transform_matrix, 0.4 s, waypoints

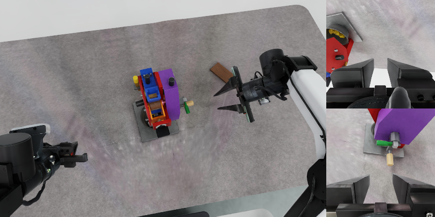R 406 -217 144, 11 72 -68, 96 10 26, 39. L 324 216 208, 56 -22 -80, 19 97 -14, 22. Camera 162 1 748, 38 -6 -92, -16 -99 0
right matrix: -0.252 0.962 0.109 0.406 0.685 0.098 0.722 -0.217 0.683 0.256 -0.684 0.144; gripper: 0.039
left matrix: -0.809 0.188 0.557 0.324 0.072 0.972 -0.222 0.216 -0.583 -0.140 -0.800 0.208; gripper: 0.022

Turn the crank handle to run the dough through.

right matrix: -0.254 0.961 0.109 0.406 0.682 0.099 0.724 -0.216 0.685 0.259 -0.681 0.145; gripper: 0.040
left matrix: -0.809 0.187 0.557 0.324 0.073 0.973 -0.221 0.216 -0.583 -0.138 -0.800 0.208; gripper: 0.023
